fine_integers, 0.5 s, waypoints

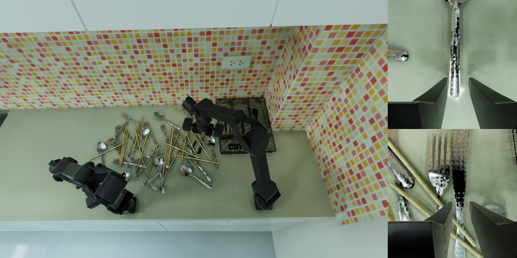R 328 -51 30, 14 -6 -99, -28 -96 2, 20. L 72 412 24, 3 -5 -100, -89 -45 0, 24. Camera -192 -15 896, 54 1 -84, -2 -100 -3
32844,-5094,3023,30644,-4331,2319,1980,7182,41214,2427,26468,-16334,831,2444

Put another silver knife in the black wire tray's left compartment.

32758,-5105,1065,30643,-4294,2289,1479,7146,41209,1178,26527,-16231,822,2024
